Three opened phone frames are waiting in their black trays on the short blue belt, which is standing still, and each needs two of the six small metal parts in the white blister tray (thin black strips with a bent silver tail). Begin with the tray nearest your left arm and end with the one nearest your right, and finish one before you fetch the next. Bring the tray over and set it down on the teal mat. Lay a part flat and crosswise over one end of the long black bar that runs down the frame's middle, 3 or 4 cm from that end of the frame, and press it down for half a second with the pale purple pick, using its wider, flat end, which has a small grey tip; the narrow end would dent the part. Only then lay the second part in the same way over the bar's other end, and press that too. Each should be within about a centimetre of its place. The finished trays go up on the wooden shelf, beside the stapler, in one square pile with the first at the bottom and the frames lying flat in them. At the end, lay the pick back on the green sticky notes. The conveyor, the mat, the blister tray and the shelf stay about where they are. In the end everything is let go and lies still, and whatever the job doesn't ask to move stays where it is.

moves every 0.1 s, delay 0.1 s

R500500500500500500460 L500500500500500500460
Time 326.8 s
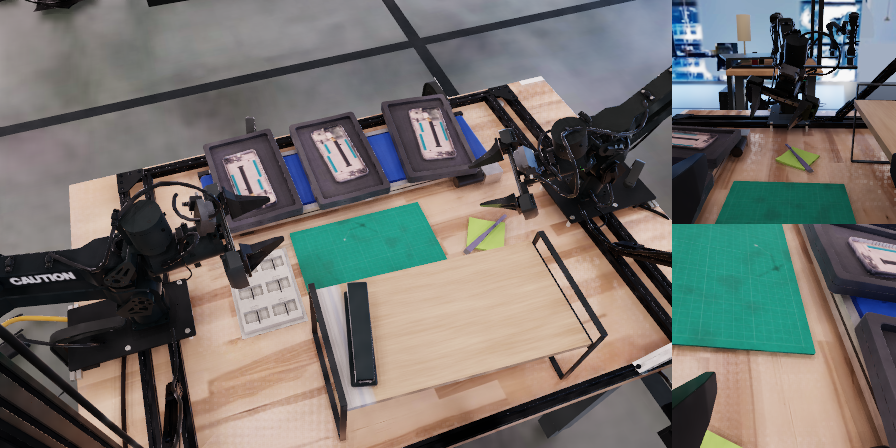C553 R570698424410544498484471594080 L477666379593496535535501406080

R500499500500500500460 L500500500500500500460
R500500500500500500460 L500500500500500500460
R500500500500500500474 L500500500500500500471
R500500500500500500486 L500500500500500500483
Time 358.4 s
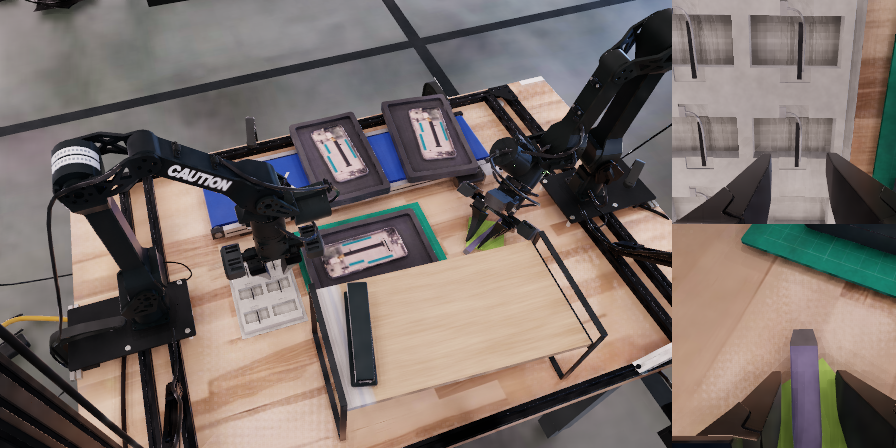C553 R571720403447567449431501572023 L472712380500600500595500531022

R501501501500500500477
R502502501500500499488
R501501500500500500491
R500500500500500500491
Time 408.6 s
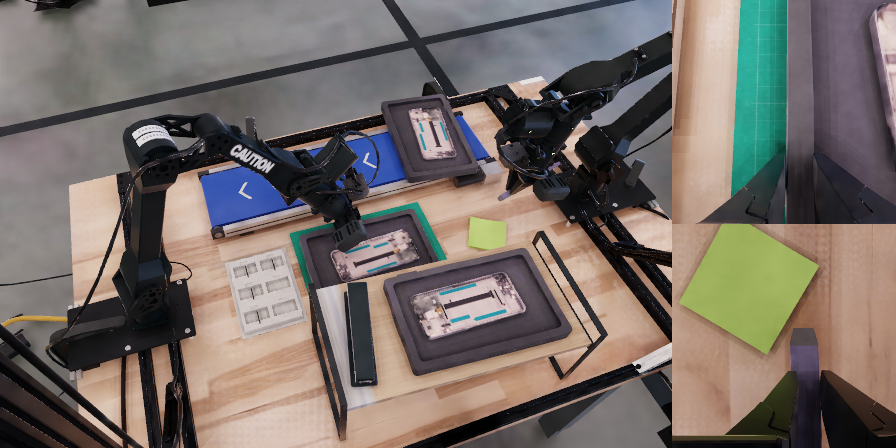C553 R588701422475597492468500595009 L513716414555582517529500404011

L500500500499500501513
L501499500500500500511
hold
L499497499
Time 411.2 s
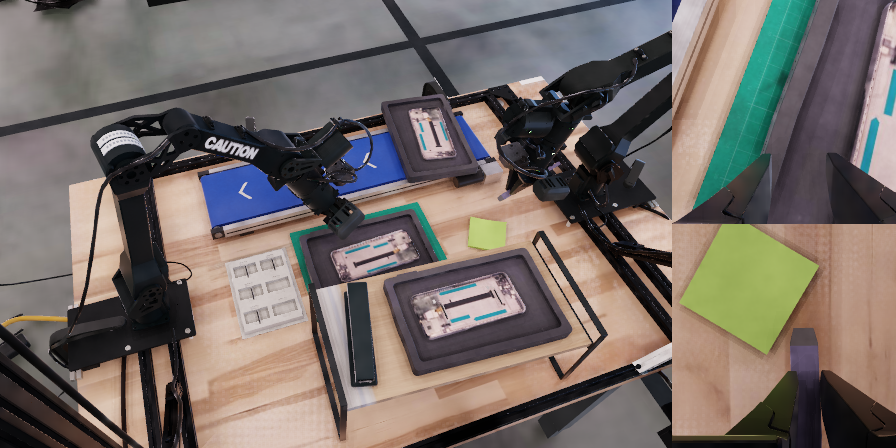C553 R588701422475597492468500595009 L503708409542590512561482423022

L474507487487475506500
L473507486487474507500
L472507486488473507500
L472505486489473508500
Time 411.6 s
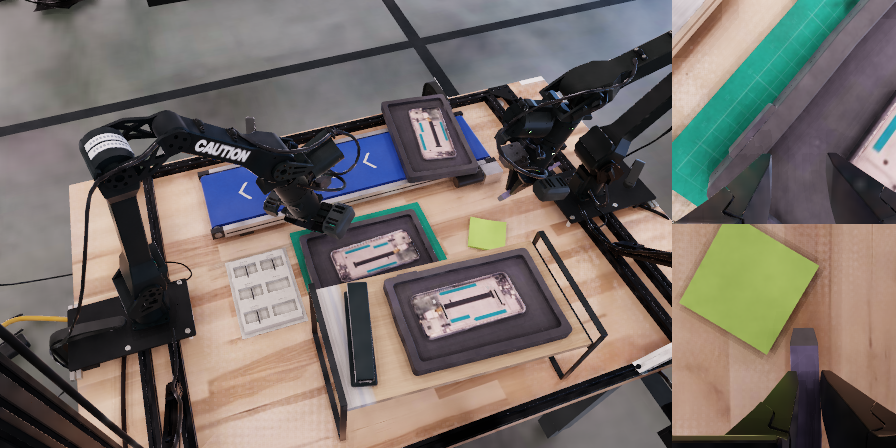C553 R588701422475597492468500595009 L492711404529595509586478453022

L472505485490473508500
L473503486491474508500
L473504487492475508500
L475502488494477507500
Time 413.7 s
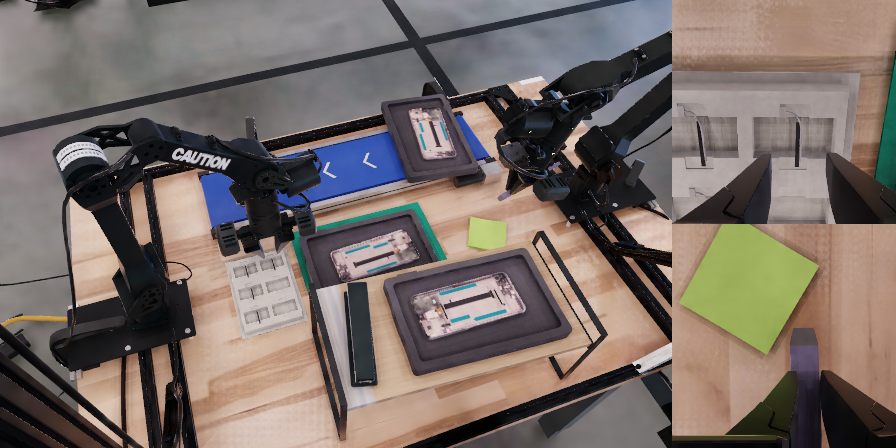C553 R588701422475597492468500595009 L468713392500600500595500531022

L500511500
L499511500
L500510500
L499507500
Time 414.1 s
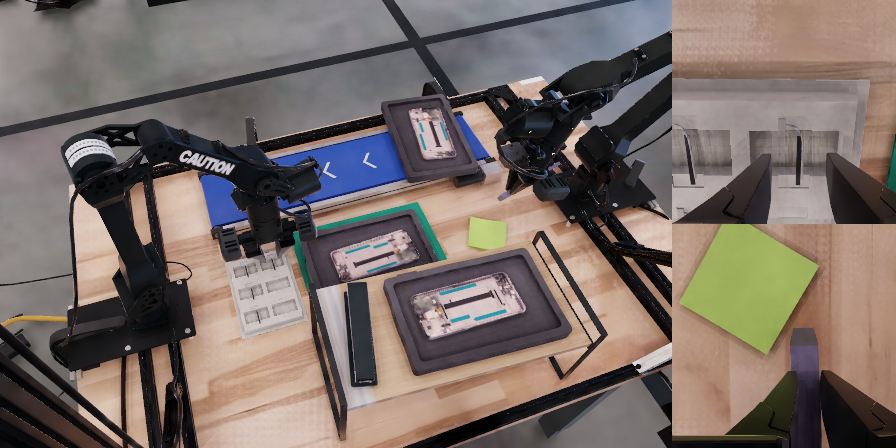C553 R588701422475597492468500595009 L469717392500600500595500531022

L499505499
L499505500
L499505500
L500504500
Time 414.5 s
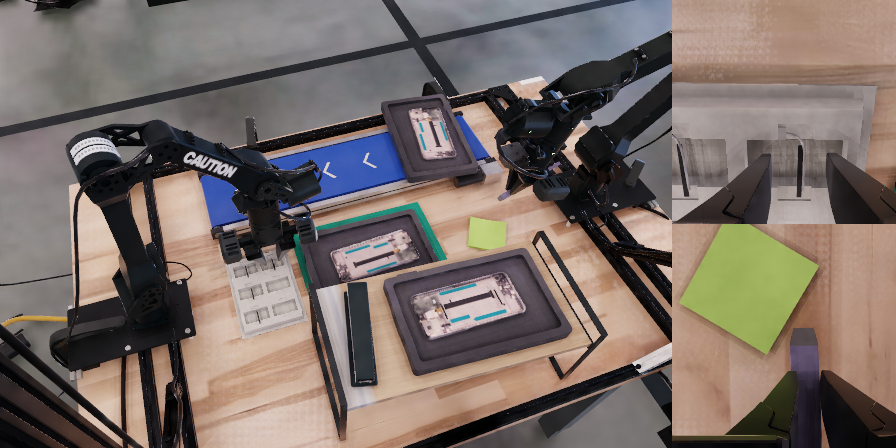C553 R588701422475597492468500595009 L469719393500600500595500531022

L499502499
hold
L500500500500500500477
L500500500500500500477
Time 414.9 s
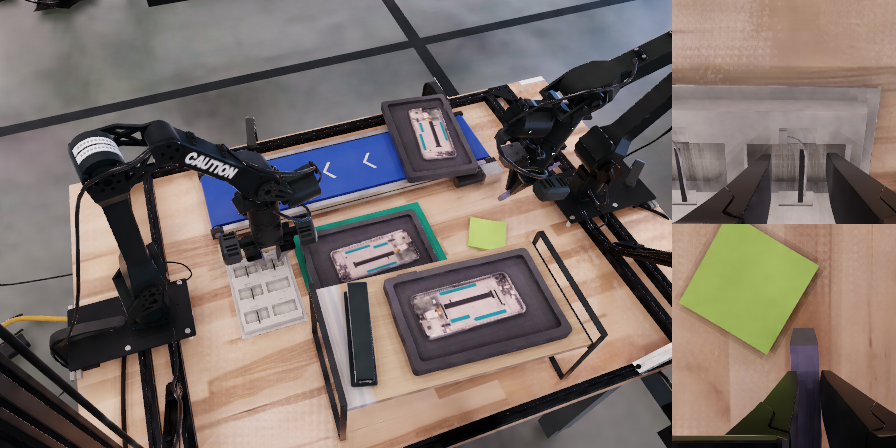C553 R588701422475597492468500595009 L468720392500600500595500531017

L500500500500500500489
L500500500500500500491
L500500500500500500490
L500500500500500500490
L500496500
L499493499
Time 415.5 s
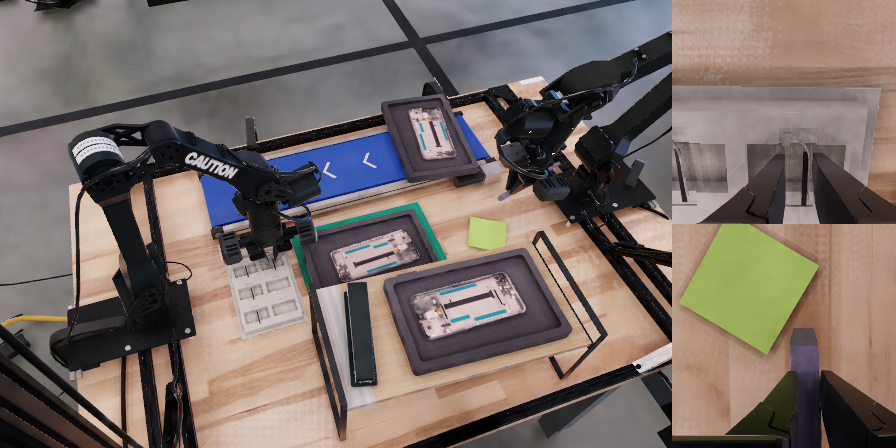C553 R588701422475597492468500595009 L468720393500600500595500531010

L500488500
L500486500
L500487500
L500493500
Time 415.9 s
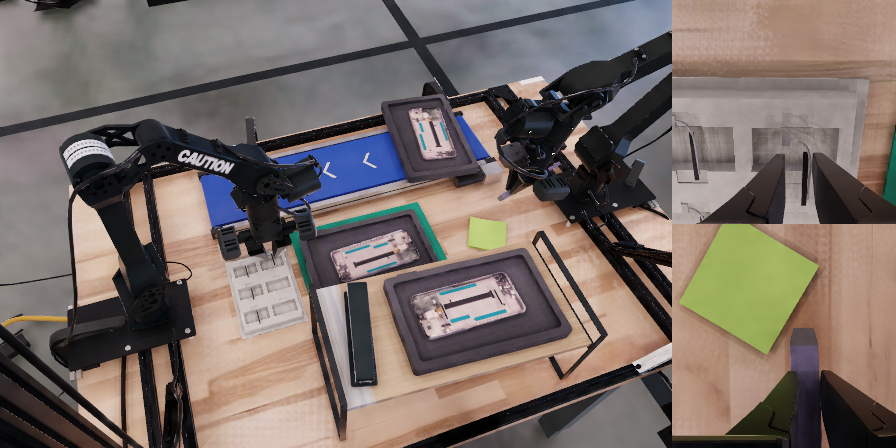C553 R588701422475597492468500595009 L468715392500600500595501531010

L501498500
L500500500
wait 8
L503499501
L507497503
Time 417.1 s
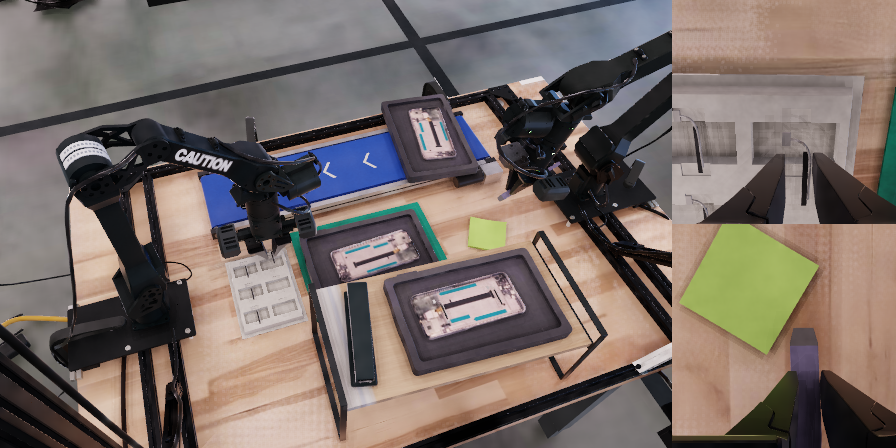C553 R588701422475597492468500595009 L469714393500600500595500531010

L515495506
L523492507
L529490509
L534489510500499500490
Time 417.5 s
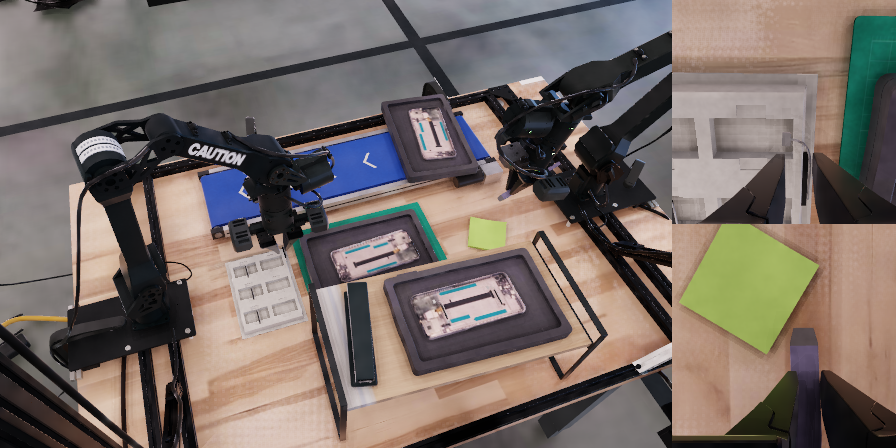C553 R588701423475597492468500595009 L475712395500600500595500530010

L539489511
L543489510500499499490
L545490509
L546492507500499500490
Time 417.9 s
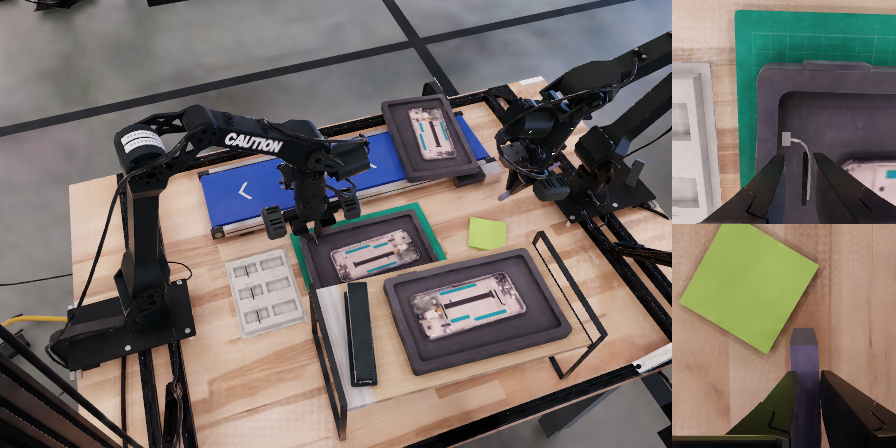C553 R588701423475597492468500595009 L491708399500600500595500531010

L546495505500498500490
L545496504
L543498501
L539501499
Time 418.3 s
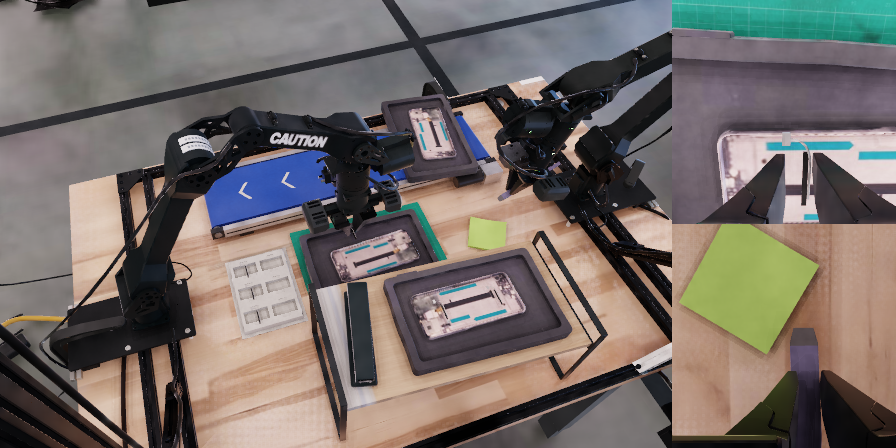C553 R588701423475597492468500595009 L510706401500600500594500533010

L536502498500499500490
L531503497
L527504496
L523504495
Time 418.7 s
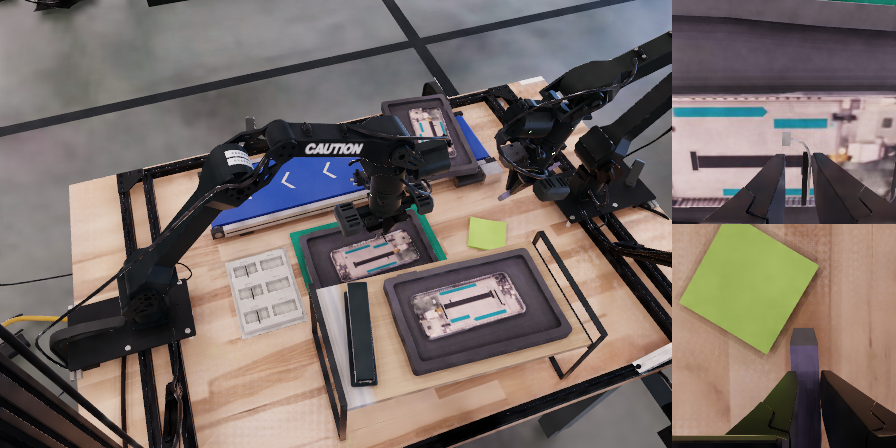C553 R588701423475597492468500595009 L524708400500600500594500534010

L518504496500499500490
L512503497
L507502498
L503500500
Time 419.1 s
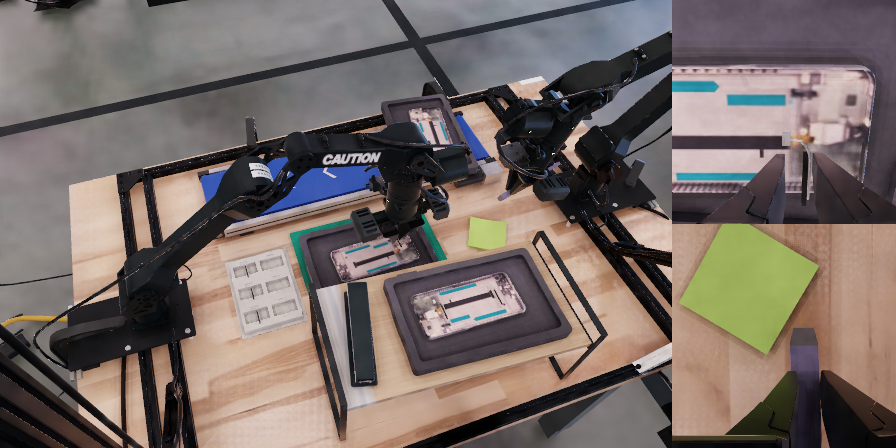C553 R588701422475597492468500595009 L530709399500600500594500535010

hold
hold
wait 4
L500505500
L500509500
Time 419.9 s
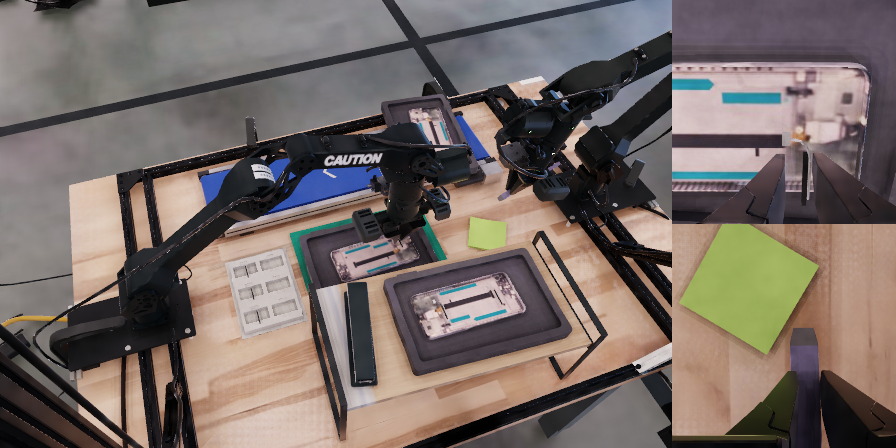C553 R588701422475597492468500595009 L531710399500600500594500535010

L500512499
L501510500
L500508499
L500506500
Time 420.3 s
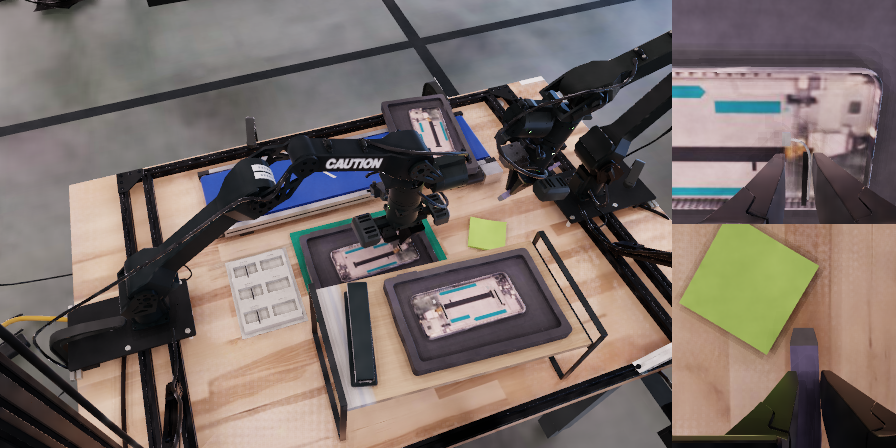C553 R588701422475597492468500595009 L530714399500600500594500535010

L500505499
L500504499
L500503500
hold
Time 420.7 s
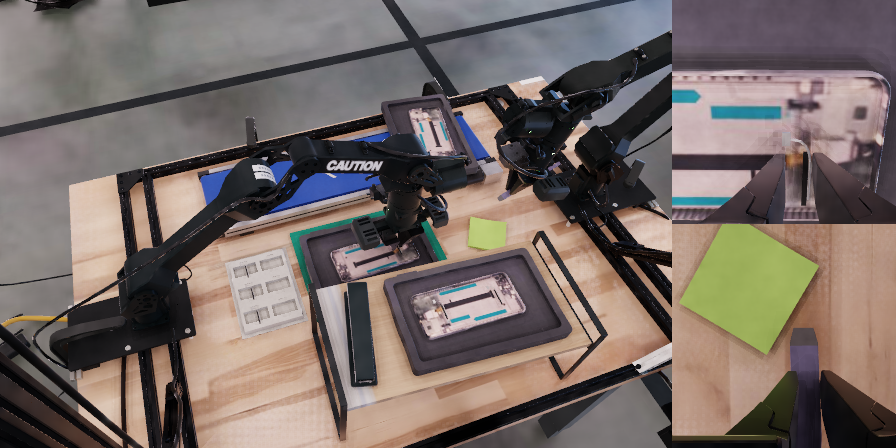C553 R588701422475597492468500595009 L530715398500600500594500535010

hold
L499500500500500500514
L499500499500500500514
L500501500500500500511
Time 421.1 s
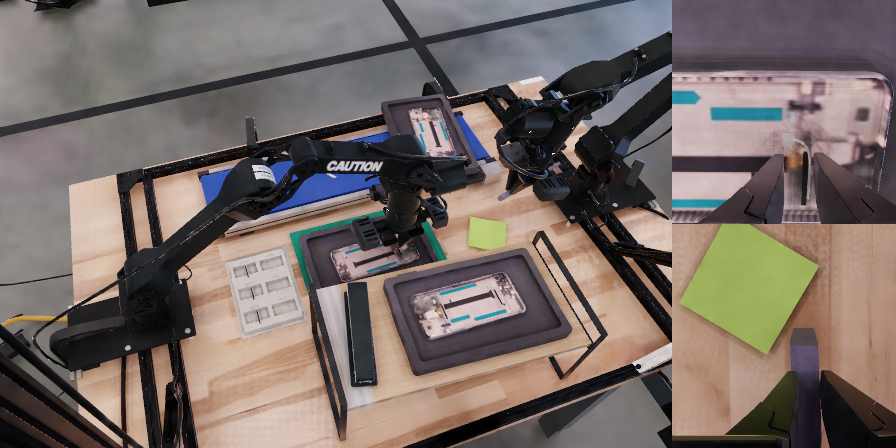C553 R588701422475597492468500595009 L530716398500600500594500535016

hold
hold
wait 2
L500496500
L499492500
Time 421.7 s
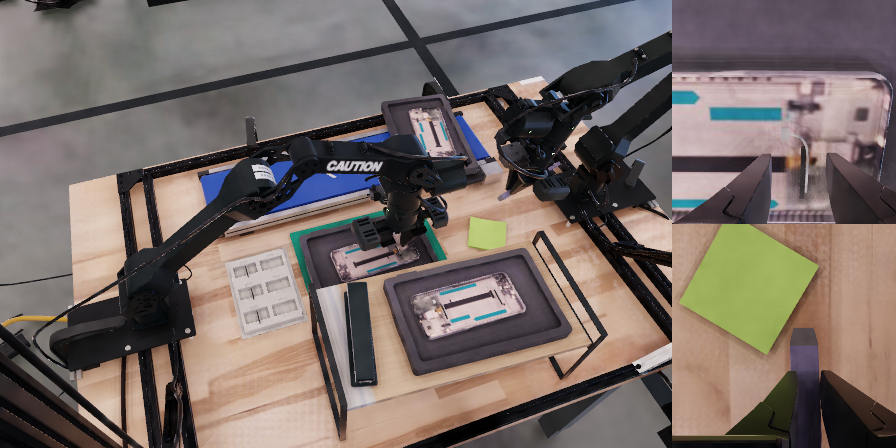C553 R588701422475597492468500595009 L531716398500600500594500535022

L500488500
L500486500
L500485500
L500489500
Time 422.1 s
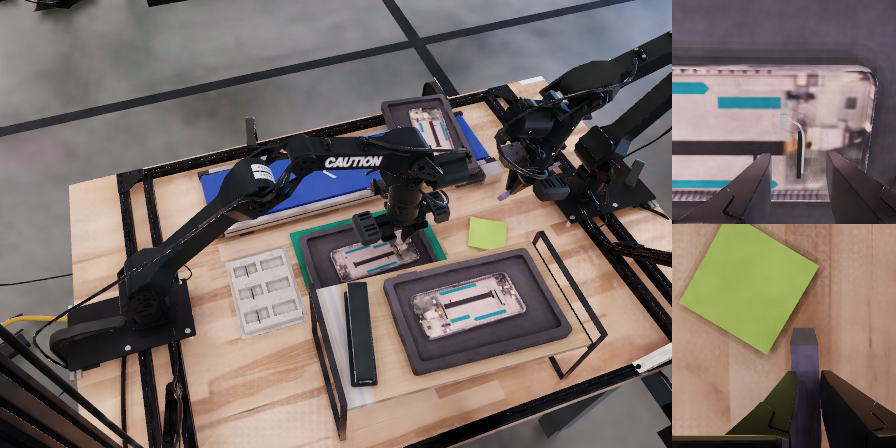C553 R588701422475597492468500595009 L530711399500600500594500535022

L501494500
hold
hold
hold
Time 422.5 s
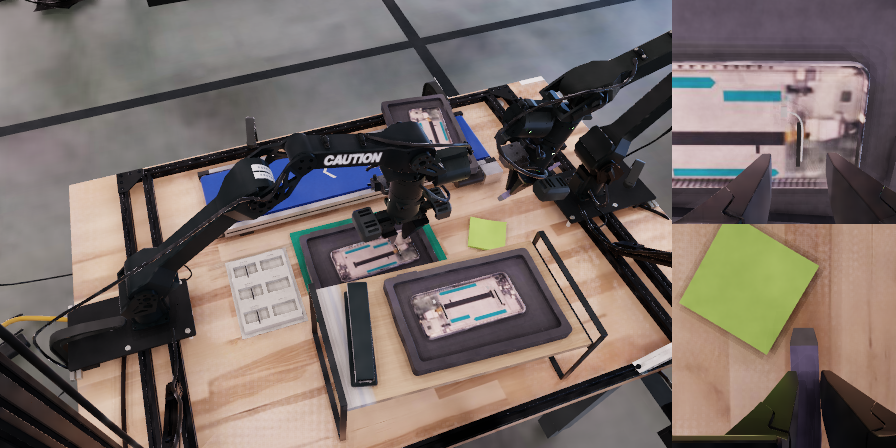C553 R588701422475597492468500595009 L531709398500600500594500535022

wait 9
L499499499
L497497497
L495495493
L490494489
L486493486
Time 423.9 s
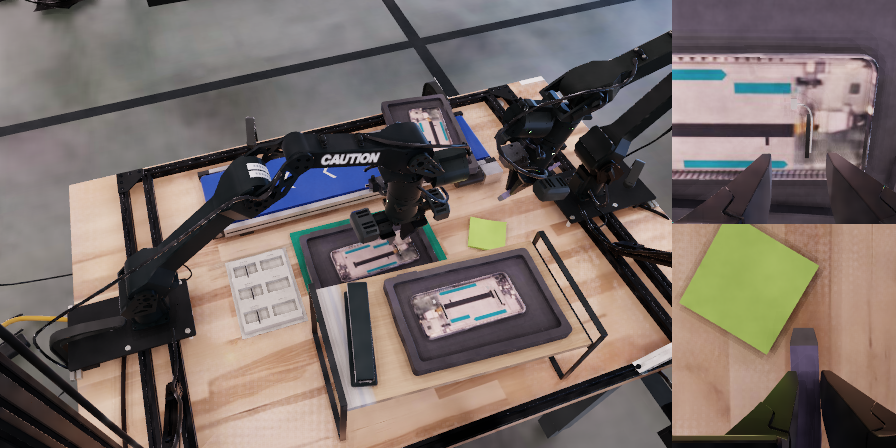C553 R588701422475597492468500595009 L529707397500600500594500535022

L483492482
L479491480500501500500
L474492478
L470494477
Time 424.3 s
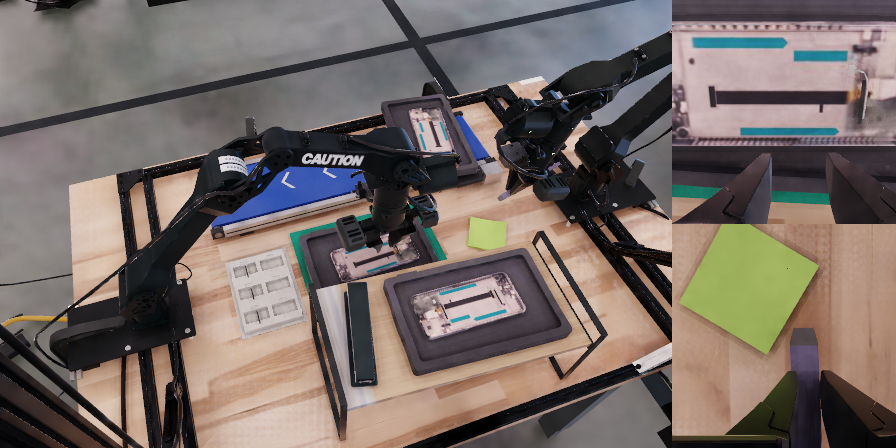C553 R588701422475597492468500595009 L522704389500600500594500534022

L467495476499501500500
L462497476
L459499475
L456503476500501501500
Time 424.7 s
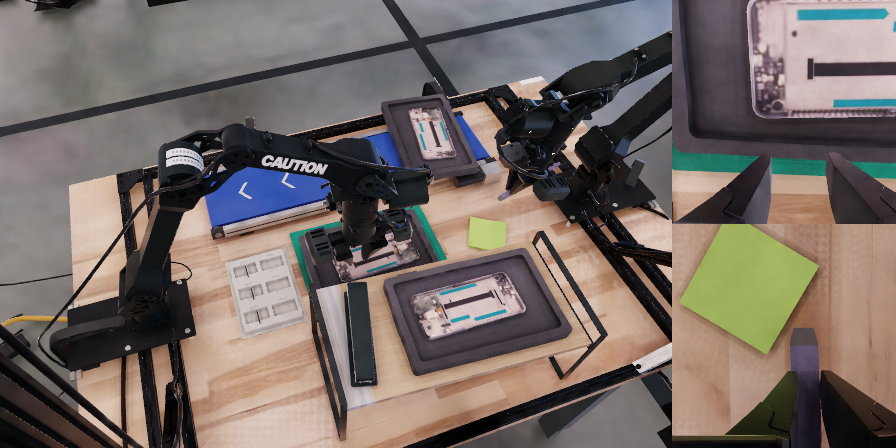C553 R588701422475597492468500595009 L508701380500600500594500533022

L455506478
L454509480
L454511481500501500500
L455512483
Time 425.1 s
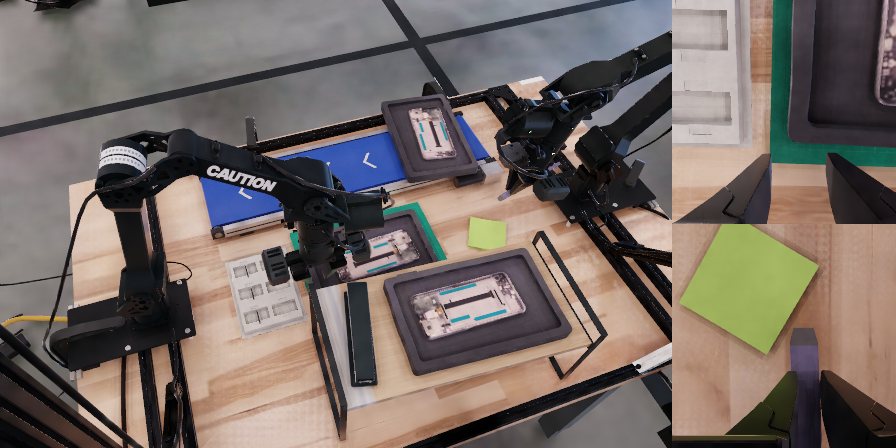C553 R588701422475597492468500595009 L490703371499600500595500532022

L457514486
L460514489
L465514490499501500500
L470513492
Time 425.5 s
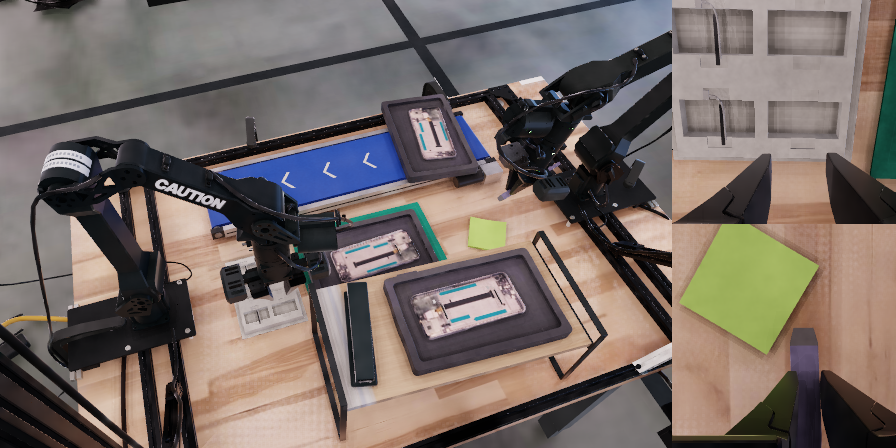C553 R588701422475597492468500595009 L473708366500600501595500531022

L474512494
L481509496
L489506497
L496502499
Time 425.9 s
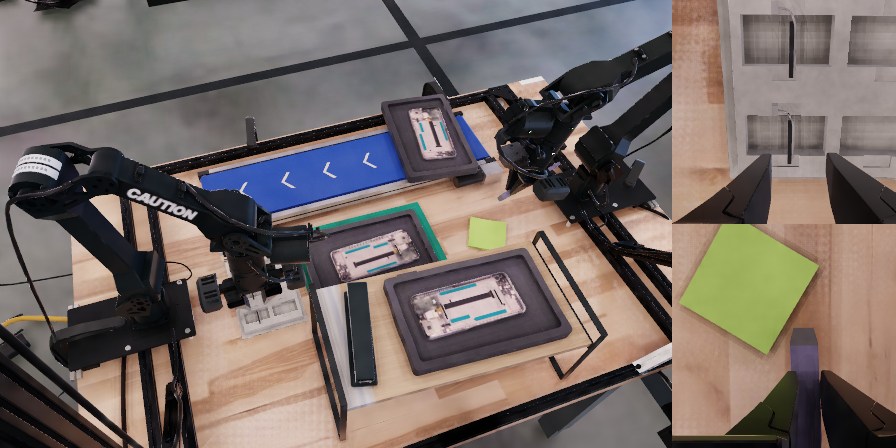C553 R588701422475597492468500595009 L464712364500600500595500531022

hold
hold
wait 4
R498499499
R492495497
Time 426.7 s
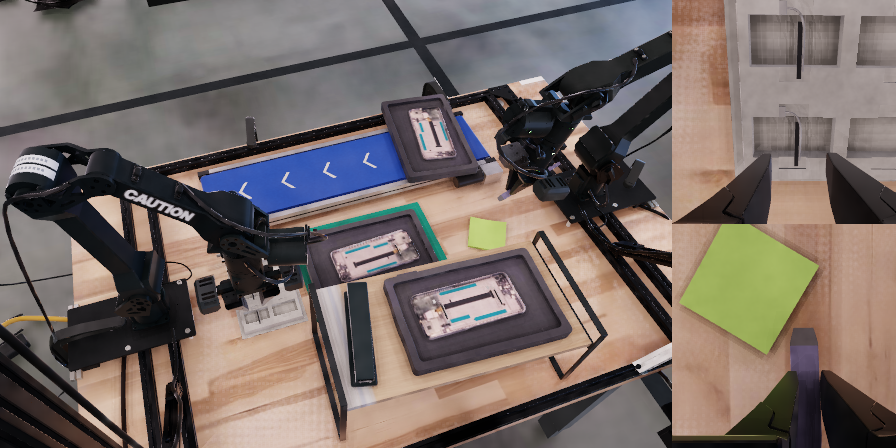C553 R588701422475597492468500595009 L464712364500600500595500531022

R483491494500499499492
R473487490
R465486487500499498492
R459487484
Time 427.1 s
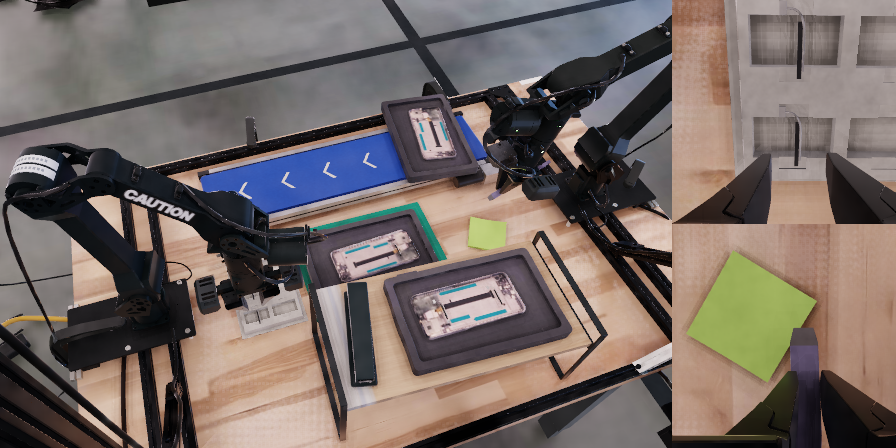C553 R580697420477597492467500594009 L464712364500600500595500531022

R453490481501499498492
R450495478
R448501477500499498492
R448507477500499498492
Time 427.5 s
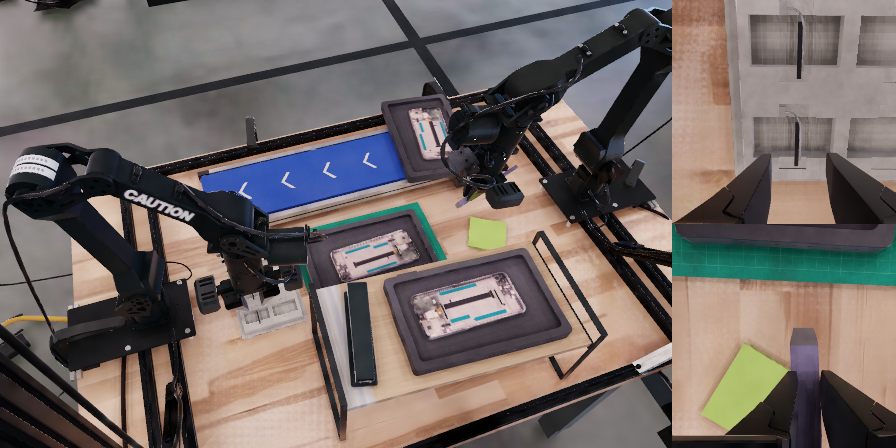C553 R562695412480598493465500594009 L464712364500600500595500531022

R450513476501499498492
R455516477501499498492
R462518480
R468517484500499499492
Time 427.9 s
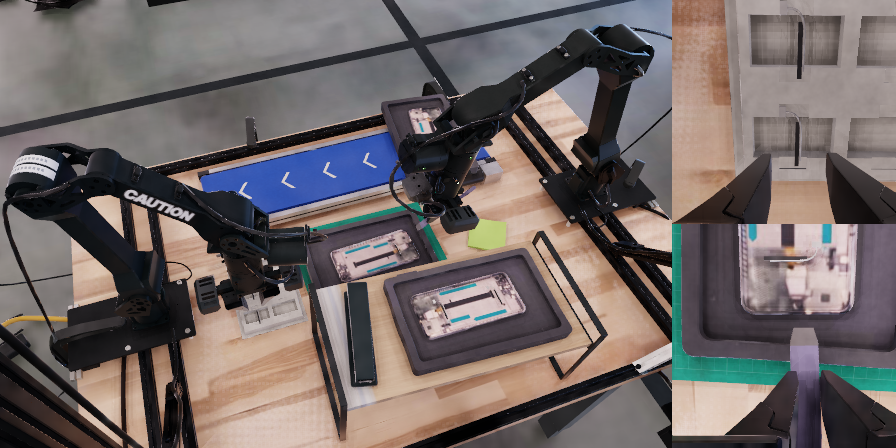C553 R543701403483598494464500593009 L464712364500600500595500531022

R477514487
R487509492
R495504497
hold
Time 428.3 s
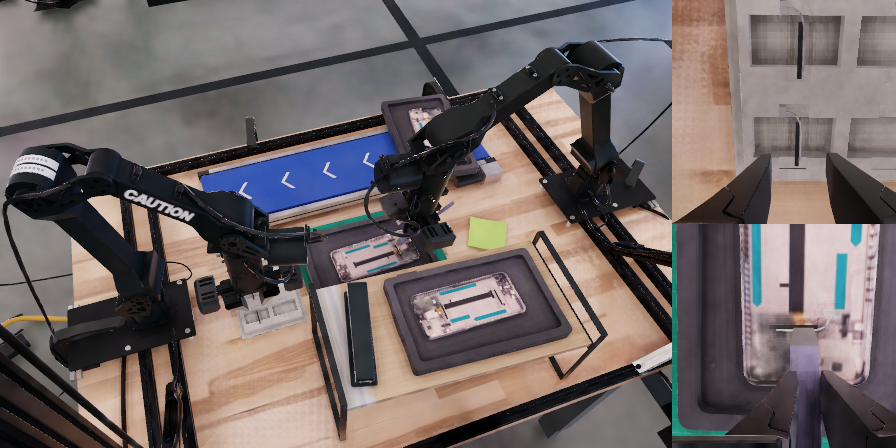C553 R535706399484599494463500593009 L464712364500600500595500531022

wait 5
R500501500
R501504500501500499492
R501505500
R501505500
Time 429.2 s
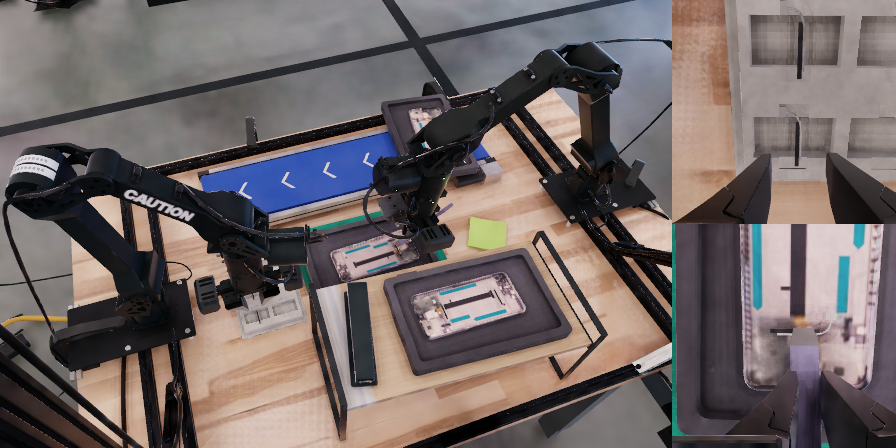C553 R535707399484599494463500593009 L464712364500600500595500531022

R501504500
R501504500
R500504500
R500504500
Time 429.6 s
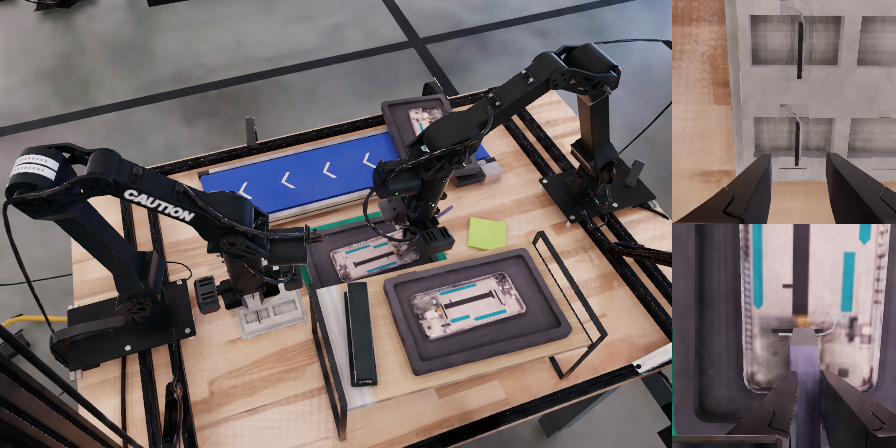C553 R535708399485599494463500593009 L464712364500600500595500531022

R501504500
R500504500
R501503501
R501503500
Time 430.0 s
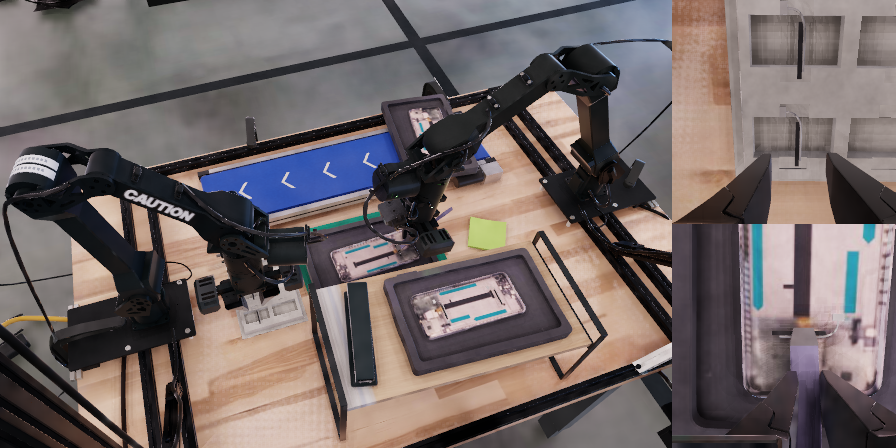C553 R535710398485599494463500593009 L464712364500600500595500531022

R501504500
R500504500
R500504500
R501502501
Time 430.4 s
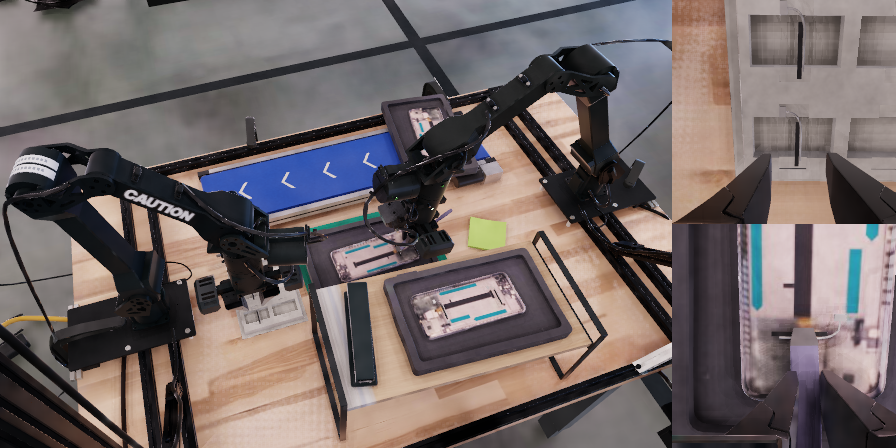C553 R535711398485599494463500593009 L464712364500600500595500531022

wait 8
R500502501
R500503501
hold
hold
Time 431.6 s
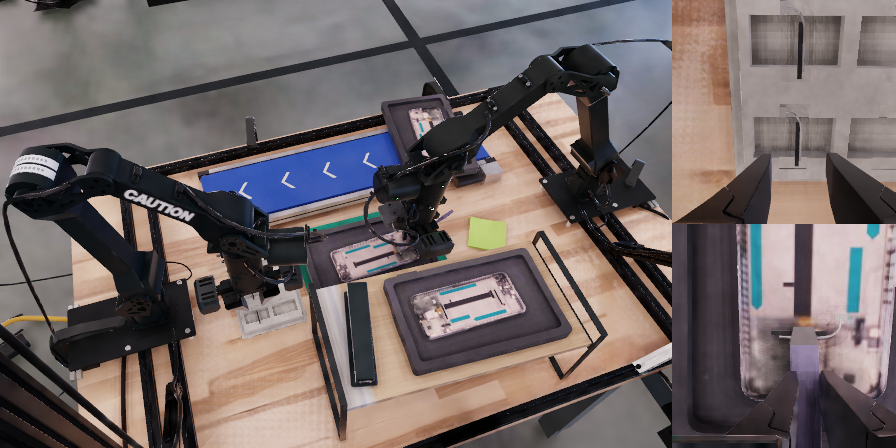C553 R535711399485599494463500593009 L464712364500600500595500531022

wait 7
R500496499
R500492499
R499488499
R498484500
R499487499
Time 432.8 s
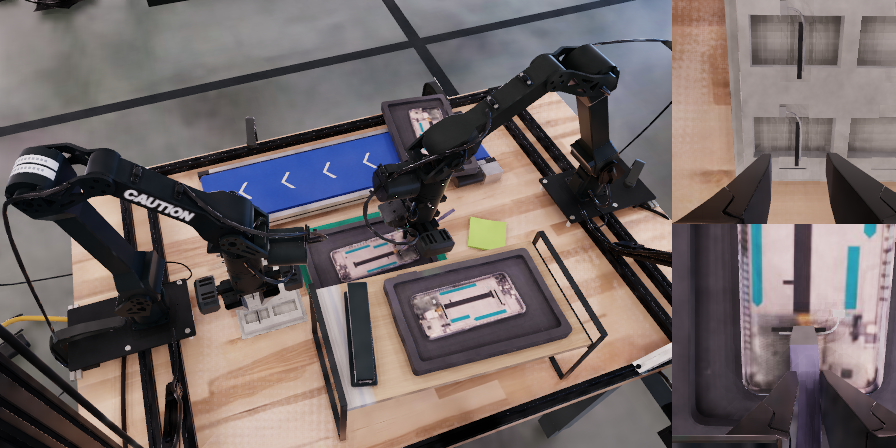C553 R535709399485599495463500593009 L464712364500600500595500531022

R499493500
R499497499
R499498499
hold
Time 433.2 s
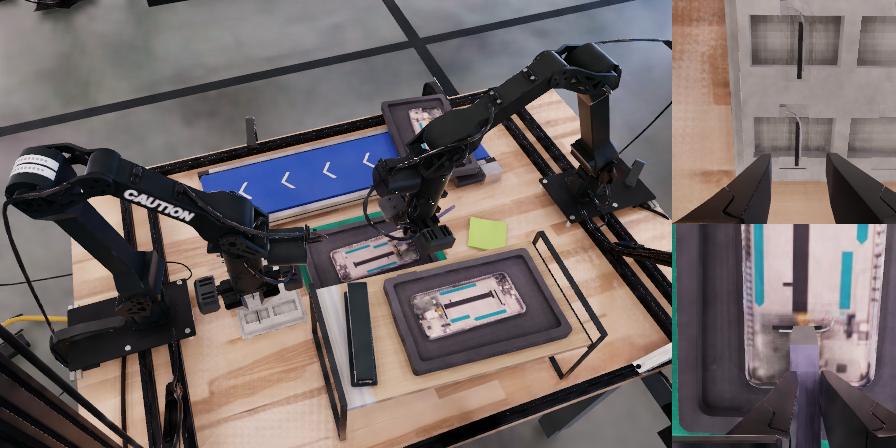C553 R535707398485599494463500593009 L464712364500600500595500531022

R499498500
R499498500
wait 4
R506495515500504500492
R523489546501513499492
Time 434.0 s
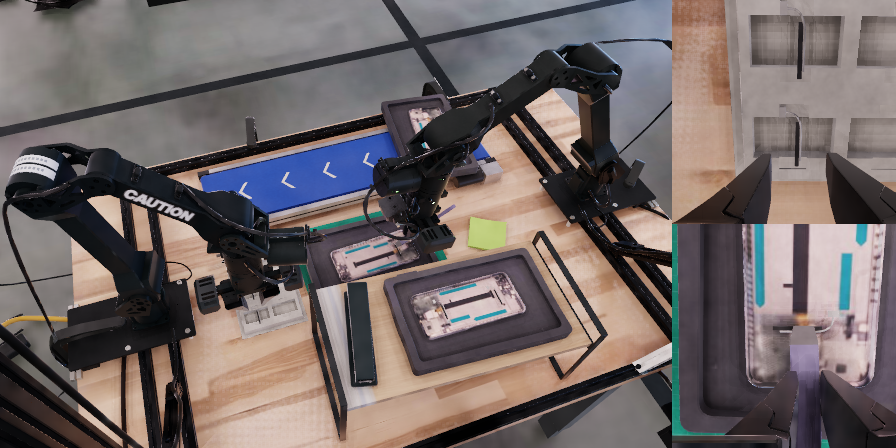C553 R536706399485599494464500593009 L464712364500600500595500531022

R539486568500520498492
R538492557500517498492
R520497525500508499492
R505499504
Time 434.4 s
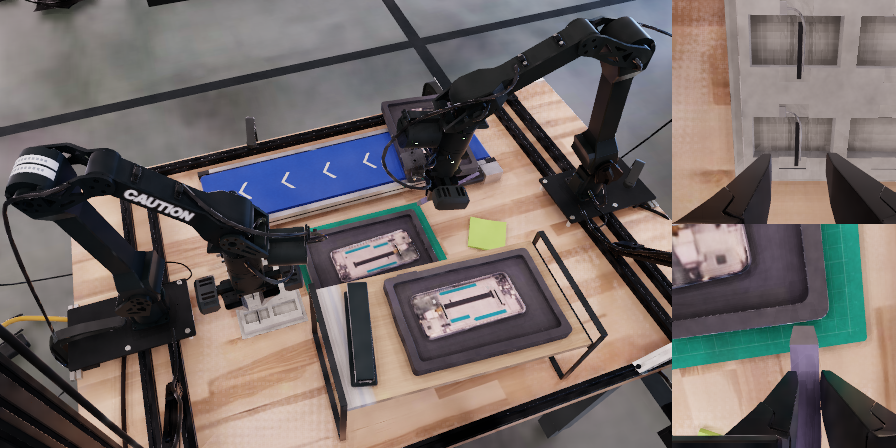C553 R547701420486599498484499599009 L464712364500600500595500531022

hold
hold
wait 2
L500505500
L500509500
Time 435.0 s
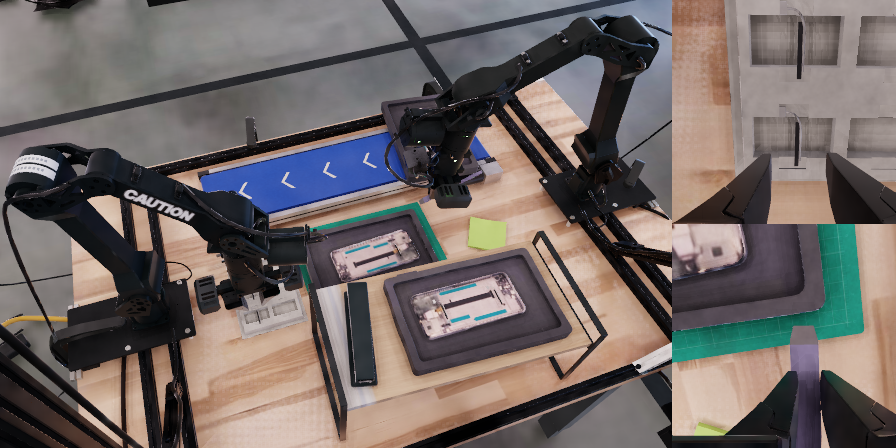C553 R548701420486599498485499599009 L464712364500600500595500531022

L500511500
L500511500
L500507499
L500506500
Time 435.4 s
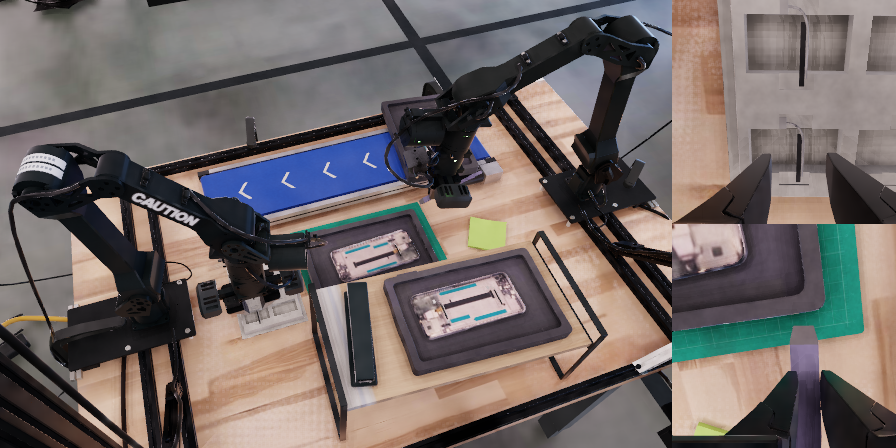C553 R548701420486599498485499599009 L464716364500600500595500531022

L500507500
L500506499
L500505499
L501505500
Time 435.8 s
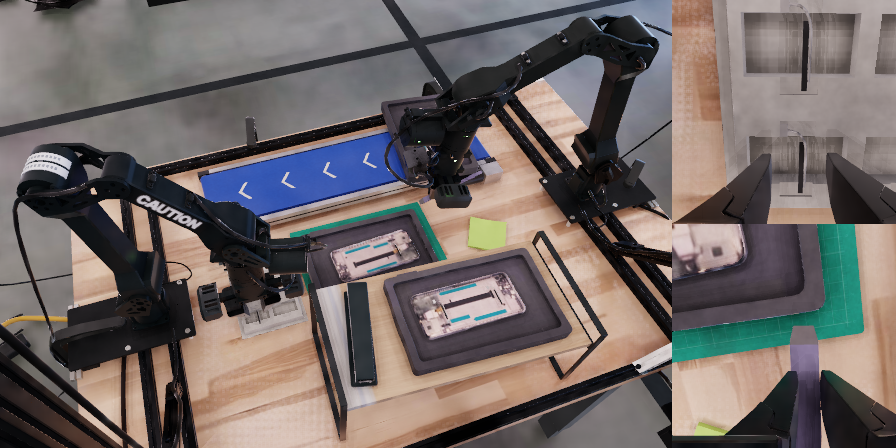C553 R548701420486599498485499599009 L464719363500600500595500531023

L500504500
L500503500
hold
hold
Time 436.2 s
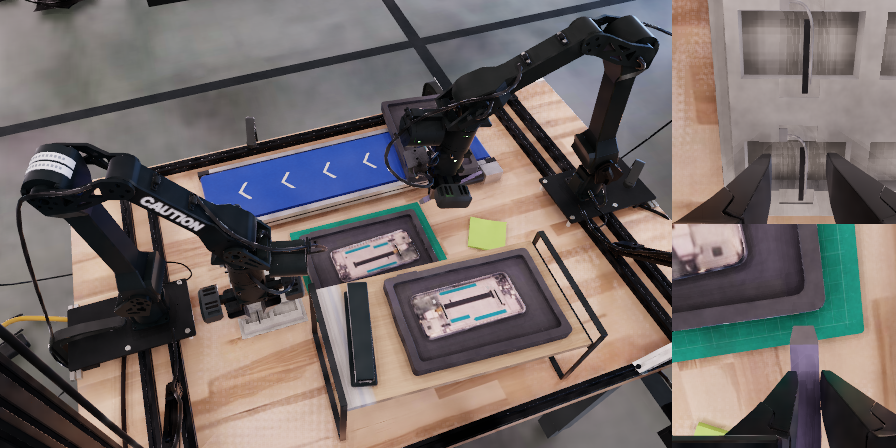C553 R548701420486599498485499599009 L464720363500600500595500531023

L500500500500500500477
L500500500500500500477
L500500500500500500489
L500500500500500500490
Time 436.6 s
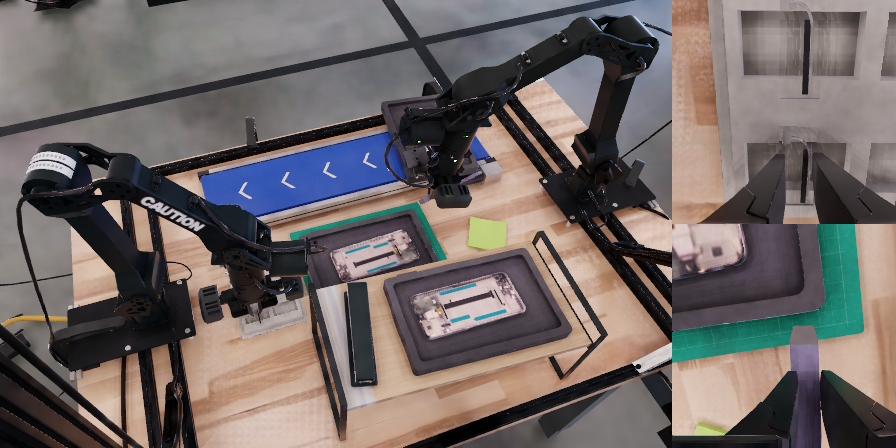C553 R548701420486599498485499599009 L464720363500600500595500531010

L500500500500500500490
L500500500500500500490
L501496500
L500492500
L499488500
L500486500
